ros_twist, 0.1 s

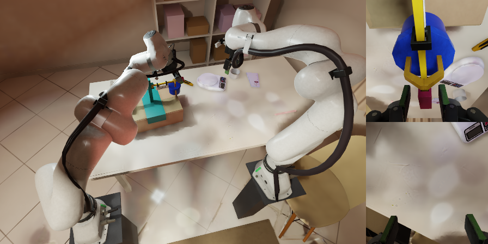R 520 -395 336, 0 0 -100, 57 -82 0, 85. L 577 -105 273, 2 -42 -91, 100 6 0, 38. Camera -306 84 1084, 57 -13 -81, -23 -97 0

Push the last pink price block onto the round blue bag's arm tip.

right_twist: {linear: {x: 0.000, y: 0.000, z: 0.000}, angular: {x: 0.00, y: 0.00, z: 0.00}}
right_gripper: {position: 0.085}
left_twist: {linear: {x: -0.002, y: 0.005, z: 0.030}, angular: {x: 0.00, y: 0.00, z: 0.00}}
left_gripper: {position: 0.038}
